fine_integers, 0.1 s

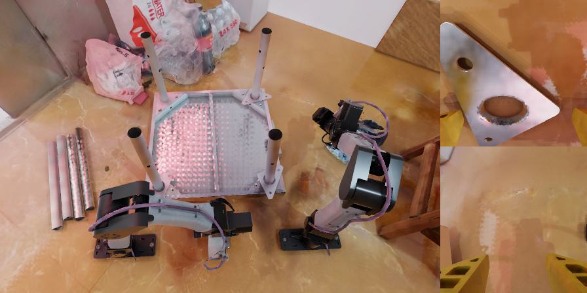R 429 -429 135, 82 -6 -57, -38 -80 -46, 49. L 51 8 20, 18 2 -98, -6 100 1, 93. Camera -145 4 900, 51 -2 -86, -4 -100 0
42853,-42875,13480,-24503,8534,-13026,4903,5090,846,1973,-848,29598,249,9319

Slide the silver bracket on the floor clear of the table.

45160,-39278,14562,-22938,8119,-11716,4958,5104,537,1578,-773,29662,-81,9396
